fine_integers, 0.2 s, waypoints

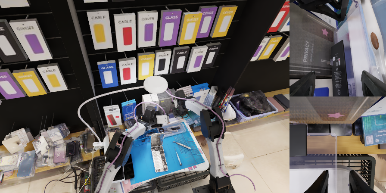R 510 -280 29, 31 0 -95, 5 -100 1, 24. L 492 -151 53, 45 -70 -55, -78 -1 -62, 55. Camera -139 99 1000, 66 -14 -74, -21 -98 0
50952,-27989,2888,30975,839,4947,2382,49219,-15112,5267,16363,-21532,14440,5507

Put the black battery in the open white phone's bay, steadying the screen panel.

50868,-27502,1915,31131,1023,4858,2382,49866,-14726,5829,16461,-21444,14864,5480
